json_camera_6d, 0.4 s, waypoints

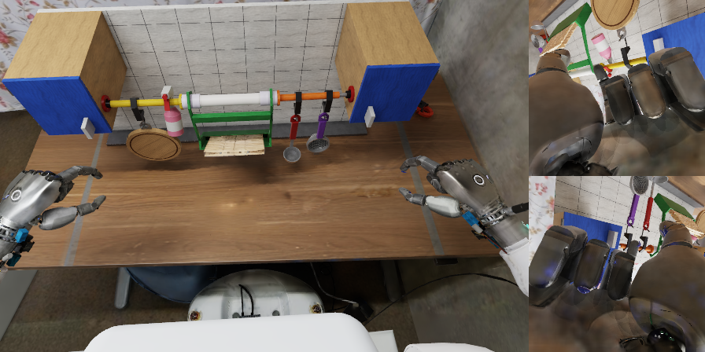R 302 8 716, -57 -7 82, -2 100 7, 35, tips -47 -143 241, -43 -185 240, -19 -147 138, 2 -149 134, 22 -156 126. L -349 24 702, 49 -12 86, -13 -99 -7, 34, tips -74 146 226, -72 190 227, -35 155 128, -17 158 123, 1 165 116. Camera 903, 0 -52 -85
{"right": {"position": [0.302, 0.008, 0.716], "rotation": [0.820, -0.022, 0.572, -0.024, 0.997, 0.073], "gripper": 0.035, "thumb": [-0.047, -0.143, 0.241], "index": [-0.043, -0.185, 0.240], "middle": [-0.019, -0.147, 0.138], "ring": [0.002, -0.149, 0.134], "little": [0.022, -0.156, 0.126]}, "left": {"position": [-0.349, 0.024, 0.702], "rotation": [-0.862, 0.083, 0.500, -0.133, -0.989, -0.065], "gripper": 0.034, "thumb": [-0.074, 0.146, 0.226], "index": [-0.072, 0.190, 0.227], "middle": [-0.035, 0.155, 0.128], "ring": [-0.017, 0.158, 0.123], "little": [0.001, 0.165, 0.116]}}

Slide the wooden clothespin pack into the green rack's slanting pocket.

{"right": {"position": [0.302, 0.008, 0.716], "rotation": [0.820, -0.023, 0.572, -0.023, 0.997, 0.073], "gripper": 0.037, "thumb": [-0.047, -0.143, 0.241], "index": [-0.043, -0.185, 0.240], "middle": [-0.019, -0.147, 0.138], "ring": [0.002, -0.150, 0.134], "little": [0.022, -0.156, 0.126]}, "left": {"position": [-0.373, 0.043, 0.695], "rotation": [-0.860, 0.098, 0.502, -0.155, -0.985, -0.072], "gripper": 0.037, "thumb": [-0.074, 0.146, 0.226], "index": [-0.072, 0.189, 0.227], "middle": [-0.035, 0.155, 0.128], "ring": [-0.017, 0.158, 0.123], "little": [0.001, 0.165, 0.116]}}
